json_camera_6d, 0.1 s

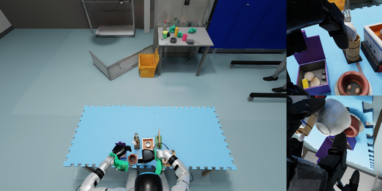R 4 475 1026, -27 50 82, -91 14 -39, 46, tips -4 55 136, -6 110 134, -43 38 56. L -122 440 1002, 24 63 74, -62 68 -38, 82, tips 4 -37 135, 1 -130 137, -38 -38 67. Camera 1182, -3 -64 -77
{"right": {"position": [0.004, 0.475, 1.026], "rotation": [0.312, 0.854, -0.417, -0.910, 0.142, -0.389], "gripper": 0.046, "thumb": [-0.004, 0.055, 0.136], "index": [-0.006, 0.110, 0.134], "middle": [-0.043, 0.038, 0.056]}, "left": {"position": [-0.122, 0.440, 1.002], "rotation": [0.745, 0.363, -0.560, -0.621, 0.685, -0.382], "gripper": 0.082, "thumb": [0.004, -0.037, 0.135], "index": [0.001, -0.130, 0.137], "middle": [-0.038, -0.038, 0.067]}}

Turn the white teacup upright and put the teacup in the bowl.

{"right": {"position": [0.013, 0.449, 0.999], "rotation": [0.130, 0.859, -0.495, -0.836, -0.173, -0.520], "gripper": 0.000, "thumb": [-0.004, 0.055, 0.136], "index": [-0.006, 0.110, 0.134], "middle": [-0.043, 0.038, 0.056]}, "left": {"position": [-0.106, 0.424, 0.991], "rotation": [0.668, 0.111, -0.736, -0.484, 0.816, -0.317], "gripper": 0.080, "thumb": [0.005, -0.038, 0.135], "index": [0.001, -0.130, 0.137], "middle": [-0.038, -0.038, 0.066]}}
